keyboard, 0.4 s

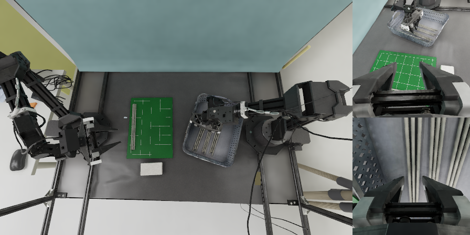R 143 777 170, 2 100 -1, 93 -2 -38, 32. L -216 532 82, 84 46 28, 26 12 -96, 39. Camera 809, 0 96 27, 100 0 0

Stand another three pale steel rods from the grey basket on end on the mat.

R> d1 f6 w1 e1
